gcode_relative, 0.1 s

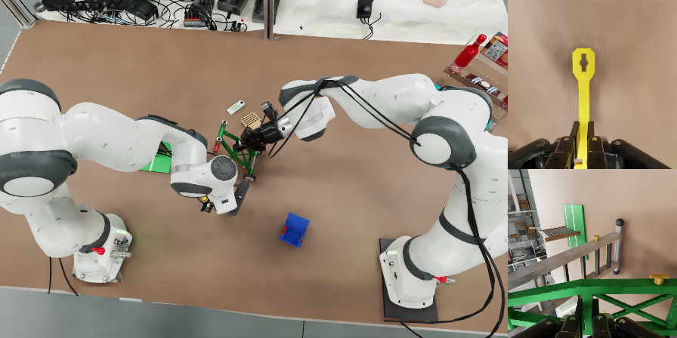R 326 86 136, -28 85 -46, -7 -49 -87, 11. L 156 165 45, 4 20 -98, -95 30 2, 11. Camera -186 -4 1162, 39 2 -92, 8 -100 1

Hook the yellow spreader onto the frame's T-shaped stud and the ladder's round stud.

T1 G91 G1 X0.0 Y0.0 Z0.0 A0.0 B0.0 C0.0 S0.5
T2 G91 G1 X2.2 Y13.7 Z5.8 A4.3 B-3.5 C-3.3 S0.0
